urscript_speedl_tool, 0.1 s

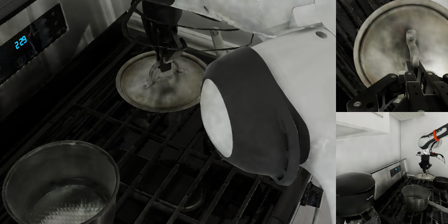R -8 616 794, 1 100 1, 49 0 -87, 10. Camera 801, 0 68 73, 100 0 0

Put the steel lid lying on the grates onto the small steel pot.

speedl(in_tool([0.104, 0.097, 0.000, 0.00, 0.00, 0.00]), a=5)
rq_move(255)
